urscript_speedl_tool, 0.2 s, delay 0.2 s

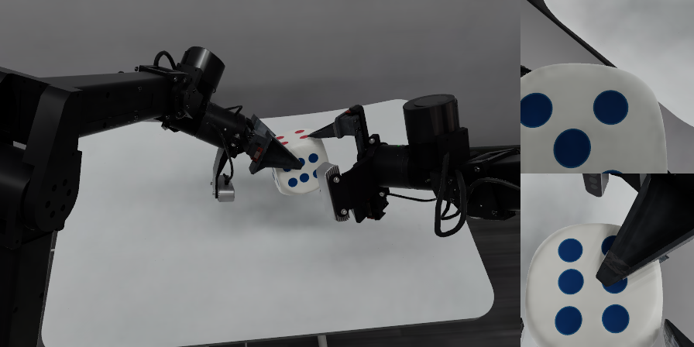R 94 556 390, -73 54 42, -26 -79 56, 83. L 44 570 413, 88 45 -15, -17 60 78, 73. Camera 714, 0 83 55, 100 0 0

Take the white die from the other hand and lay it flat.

speedl(in_tool([-0.003, -0.001, 0.049, 0.00, 0.00, 0.00]), a=5) # right
rq_move(0) # right
speedl(in_tool([0.000, 0.000, 0.000, 0.00, 0.00, 0.00]), a=5) # left
rq_move(157) # left
